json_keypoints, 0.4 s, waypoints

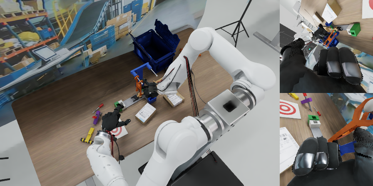R 469 43 138, 89 46 2, 1 -6 100, 50, tips -28 -110 194, -21 -178 194, -19 -128 102, 4 -122 105, 16 -120 95. L 317 254 216, -14 -94 -33, 98 -17 8, 67, tips -39 94 196, -38 180 201, -21 118 118, -1 114 120, 10 115 110. Camera -109 453 1187, 43 -31 -85, -58 -81 0
{"right": {"points": [362.0, -12.1, 135.8, 468.6, 44.7, 103.4, 469.0, 40.5, 173.3], "thumb": [-27.5, -110.0, 193.8], "index": [-21.0, -178.4, 194.5], "middle": [-18.9, -127.6, 102.1], "ring": [4.1, -121.5, 104.8], "little": [16.3, -120.1, 94.8]}, "left": {"points": [333.6, 365.9, 255.2, 359.9, 246.1, 219.7, 274.4, 261.2, 212.4], "thumb": [-38.9, 94.2, 196.3], "index": [-37.6, 180.3, 201.2], "middle": [-20.7, 118.3, 118.5], "ring": [-1.5, 113.7, 120.1], "little": [9.8, 114.9, 110.2]}}

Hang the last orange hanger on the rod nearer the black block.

{"right": {"points": [311.2, -39.1, 136.0, 417.8, 17.4, 102.4, 418.5, 13.1, 174.1], "thumb": [-27.3, -110.2, 193.7], "index": [-20.8, -178.2, 194.4]}, "left": {"points": [333.5, 365.8, 255.3, 360.9, 245.8, 219.8, 273.1, 261.3, 212.4], "thumb": [-38.6, 94.4, 196.3], "index": [-37.3, 180.0, 201.3]}}
